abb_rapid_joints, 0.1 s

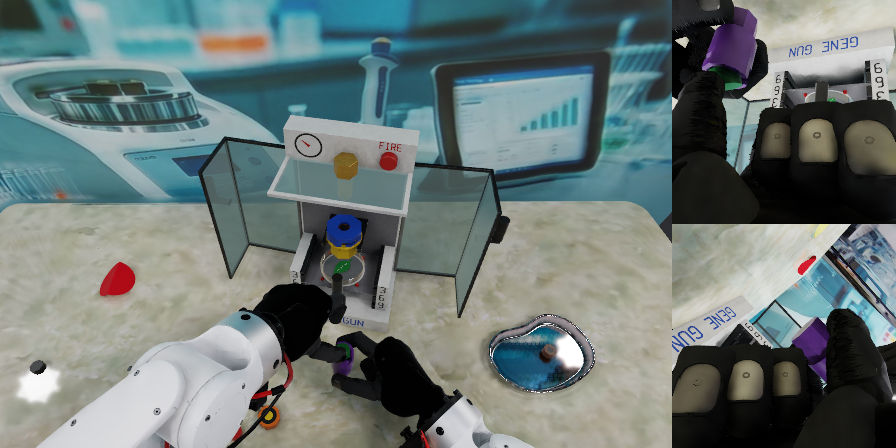R joints -89 -50 39 -92 -23 -18 -29, 365 -22 112, 10 98 -15, -99 10 2, 23, tips -34 -109 211, -35 -154 209, -15 -109 143, -2 -110 132, 8 -111 124. L joints 87 -60 -51 -124 65 21 -39, 381 -11 169, 5 -61 -79, 100 8 0, 38, tips -31 104 211, -32 163 210, -10 112 139, 3 112 130, 13 114 120. Camera 74 -14 715, 70 0 -72, -1 -100 0
T_ROB_R: MoveAbsJ [-89.2,-50.4,39.5,-91.8,-22.6,-18.3,-28.8], vmax, fine, tool0;
T_ROB_R: g_MoveTo 23.2;
T_ROB_R: Set_thumb [-33.9,-108.7,211.3];
T_ROB_R: Set_index [-35.0,-153.8,209.4];
T_ROB_R: Set_middle [-15.4,-109.2,142.9];
T_ROB_R: Set_ring [-2.3,-109.7,132.0];
T_ROB_R: Set_little [8.5,-111.4,123.7];
T_ROB_L: MoveAbsJ [86.9,-59.9,-51.0,-123.8,64.5,21.4,-39.0], vmax, fine, tool0;
T_ROB_L: g_MoveTo 38.1;
T_ROB_L: Set_thumb [-31.4,103.8,210.7];
T_ROB_L: Set_index [-32.1,162.5,209.6];
T_ROB_L: Set_middle [-9.7,111.6,139.3];
T_ROB_L: Set_ring [2.6,112.3,130.2];
T_ROB_L: Set_little [12.9,113.6,119.6];

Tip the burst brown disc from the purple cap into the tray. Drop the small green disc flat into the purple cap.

T_ROB_R: MoveAbsJ [-89.2,-50.4,39.6,-91.9,-22.6,-18.3,-28.7], vmax, fine, tool0;
T_ROB_R: g_MoveTo 6.9;
T_ROB_R: Set_thumb [-34.8,-108.9,211.3];
T_ROB_R: Set_index [-35.6,-154.4,209.7];
T_ROB_L: MoveAbsJ [85.5,-60.6,-51.2,-122.9,64.0,21.1,-39.3], vmax, fine, tool0;
T_ROB_L: g_MoveTo 37.1;
T_ROB_L: Set_thumb [-31.0,103.2,210.8];
